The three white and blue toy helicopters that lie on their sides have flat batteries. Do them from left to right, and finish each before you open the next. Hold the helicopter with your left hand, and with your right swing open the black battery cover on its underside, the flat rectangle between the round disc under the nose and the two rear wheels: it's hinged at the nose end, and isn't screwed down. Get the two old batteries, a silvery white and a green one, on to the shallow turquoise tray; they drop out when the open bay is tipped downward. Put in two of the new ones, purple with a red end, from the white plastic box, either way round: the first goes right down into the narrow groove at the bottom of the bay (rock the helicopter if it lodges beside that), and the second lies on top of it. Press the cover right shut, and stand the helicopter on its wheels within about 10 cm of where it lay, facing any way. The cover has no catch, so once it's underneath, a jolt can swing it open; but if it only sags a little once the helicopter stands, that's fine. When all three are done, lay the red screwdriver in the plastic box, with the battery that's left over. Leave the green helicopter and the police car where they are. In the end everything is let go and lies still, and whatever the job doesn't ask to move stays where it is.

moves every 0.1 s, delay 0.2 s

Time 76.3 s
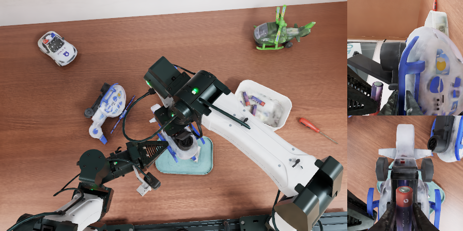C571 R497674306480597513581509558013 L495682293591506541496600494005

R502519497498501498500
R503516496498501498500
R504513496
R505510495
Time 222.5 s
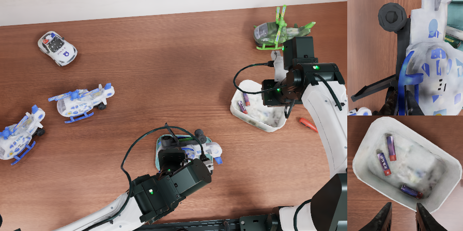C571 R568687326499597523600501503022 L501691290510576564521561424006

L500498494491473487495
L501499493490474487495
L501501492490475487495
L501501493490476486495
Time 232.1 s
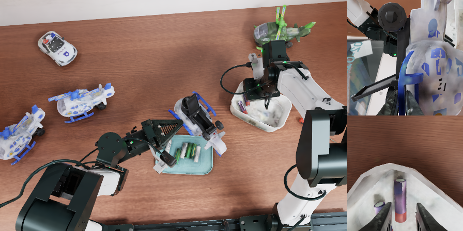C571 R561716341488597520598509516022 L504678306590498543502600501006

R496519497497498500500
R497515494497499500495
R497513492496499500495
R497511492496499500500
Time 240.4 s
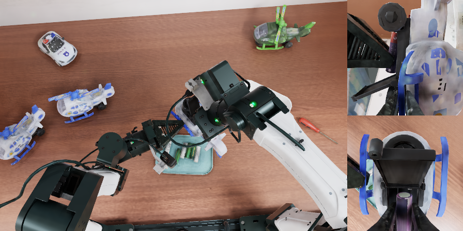C571 R517675308471593523576508564013 L505678306591498542502600500006

L499500502
L499500502
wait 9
R500501500500500499514
R500500500500500499510
hold
R498497503 L503501495500504500495
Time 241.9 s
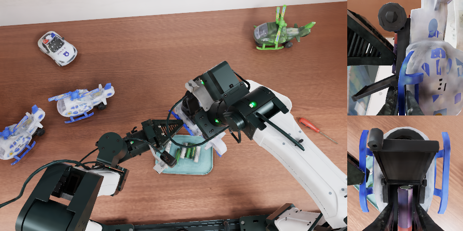C571 R518676307472593522576508564024 L504678308589497546503600501006

R497497503 L504501493500505500495
R497497503 L504501493500505500495
R497497502 L503501494500504500495
R497497503 L503501494500504500495
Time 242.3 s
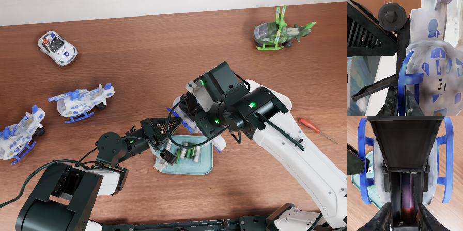C571 R518676307472593522576508564023 L504678308589497546503600501006

R498497503 L503501494500504500495
R498497503 L503501495500503500495
R498497503 L501501497
R498497503
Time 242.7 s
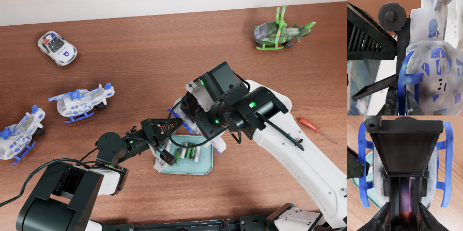C571 R518675307472593522576508564023 L504678306590497543503600502006

R499498502
L499502501
L499502501
L499502502
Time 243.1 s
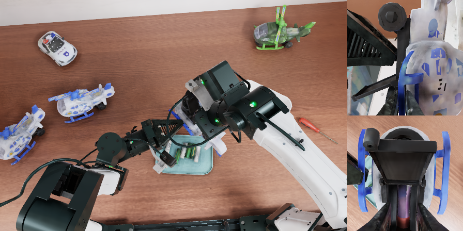C571 R518675307471593523576508564023 L505678306591497542503600502006

L499502501
L499502501
L499502501
L499502501
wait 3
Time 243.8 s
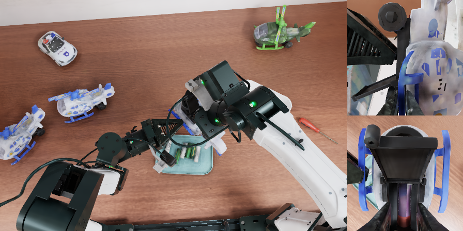C571 R518675307471593523576508564023 L504678307590497543503600502006

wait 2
R507488500500501501500
R514476501
R525472506498503501500
R531474513498504502500
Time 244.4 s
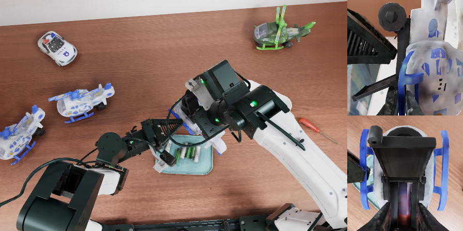C571 R519672308472593523577507564023 L504678307590497543503600502006

R526482512498503503500
R524497512496501503500
R526510513494501503500
R528515514493502503500
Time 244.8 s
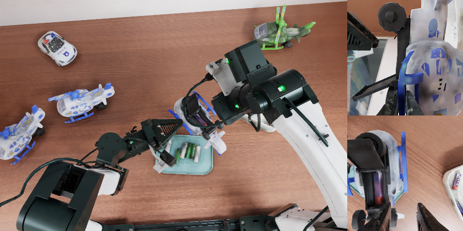C571 R531665314473593525582508557023 L504678307590497543503600501006

R525522512492502504505
R522527511492501504505
R520532509492501504500
R520539506491501504500
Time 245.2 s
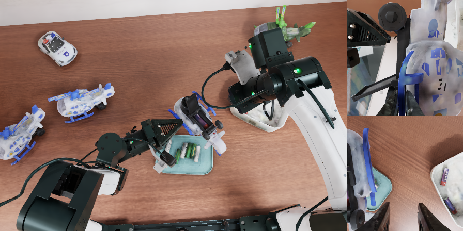C571 R541670321473594522585512551027 L504678307590497543503600501006

R520542503490501504500
R519542503490502504500
R518543502491502504500
R518543501491502504500
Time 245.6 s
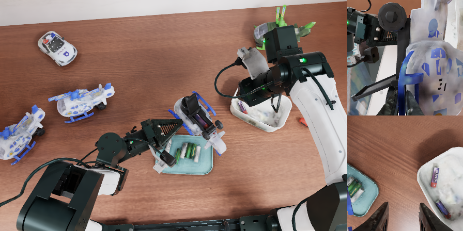C571 R548682327473595518587516546027 L504678307590497543503600501006

R518543499491502504500
R517544499491502504500
R515545499491502505500
R511540497492501505500
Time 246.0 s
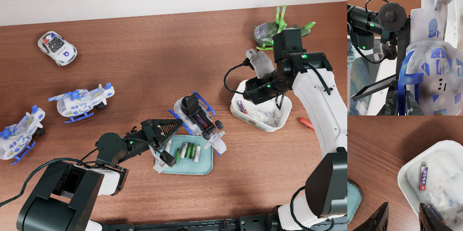C571 R555692330473595515589519542027 L504678307590497543503600501006

R507538495492501504500
R503534493493501504500
R501532492494501504500
R500527490494501504500
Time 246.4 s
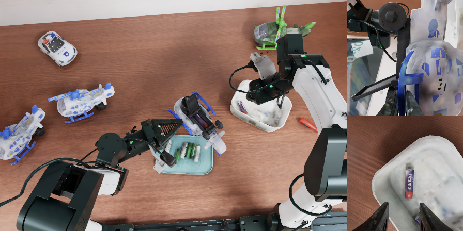C571 R559704334472595512590522539027 L504678307590497543503600501006

R498523489494500504500
R496521489495500504500
R496520488495500504500
R495519487495500504500
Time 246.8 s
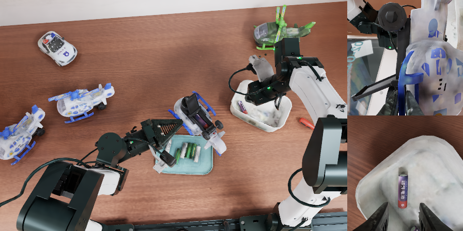C571 R559708335471595512590522538027 L504678307590497543503600501006

R495518487495500503500
R495518487495500503500
R494518487494500503500
R494516487494500503500
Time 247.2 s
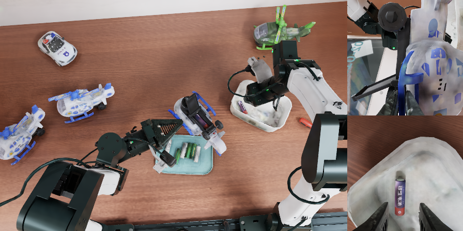C571 R559711335471595512590522538027 L504678307590497543503600501006

R495513486495500503500
R495510487495501503500
R495509486495501503500
R495509487495501503500
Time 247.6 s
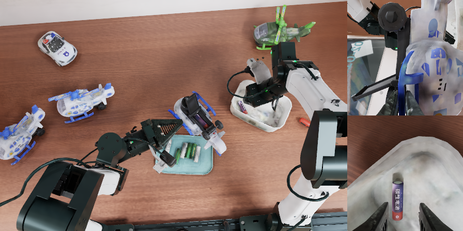C571 R559713335471595511590523538027 L504678307590497543503600501006

R495509487495500503500
R496506490496500503500
R497504493497500502500
R498502495
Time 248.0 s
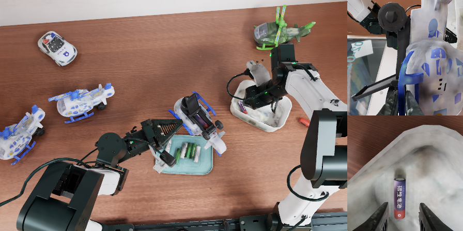C571 R558715333470595509589525537027 L504678307590497543503600501006

R499502497
R499501498
hold
hold
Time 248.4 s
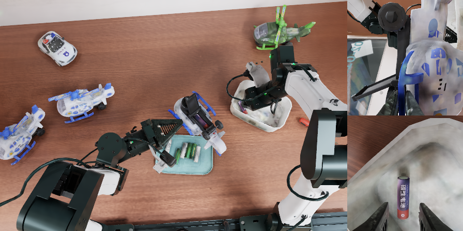C571 R558715332469595508589526537027 L504678307590497543503600501006

hold
R497507499
R495513499
R494516500
R494515502
R496511503
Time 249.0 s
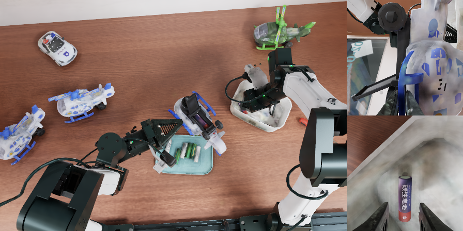C571 R556719331469595506589527536027 L504678307590497543503600501006

R496509503
R498505503502500500495
R499503503502500500495
R499503502501500500492
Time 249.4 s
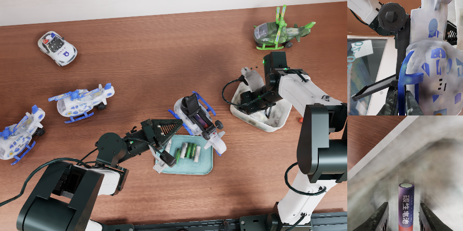C571 R556722332468595507589527536025 L504678307590497543503600501006

R499502501500500500493
R499502501
R499502501
R499501501
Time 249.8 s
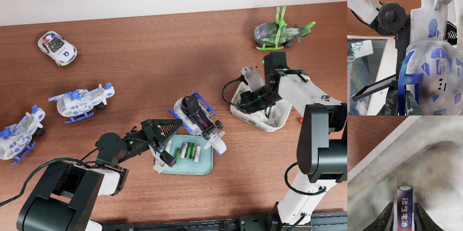C571 R556722332468595507589527536017 L504678307590497543503600501006

R499501501
R499501501
hold
R499501501500499500495
R499501500500500500495
R499501500500500500494
R499501500500500500494
R500501500500500500495
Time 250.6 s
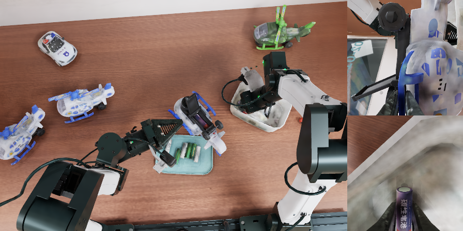C571 R555722332468595508589527536013 L504678307590497543503600501006

R500501500500500500495
R505486504502500500506
R510472509504500500500
R514458510505499500500
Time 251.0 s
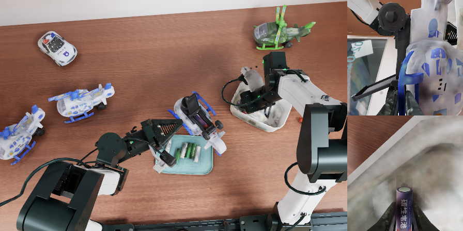C571 R555722332468595508589527536013 L504678307590497543503600501006

R516445514507499500500
R509433512511498499500
R499425508515496498500
R485420499517494498500
